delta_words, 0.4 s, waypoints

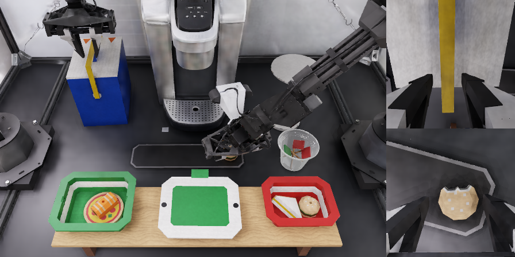R 87 628 508, -13 88 45, 96 0 28, 51. L -252 450 661, 0 100 -2, 100 0 7, 27. Camera 668, -1 74 68, 100 1 0

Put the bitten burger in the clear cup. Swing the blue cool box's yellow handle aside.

R right 1 down 19 away 2 cw 1 tipright 1 open 1 L down 3 away 2 tipaway 0 open 1
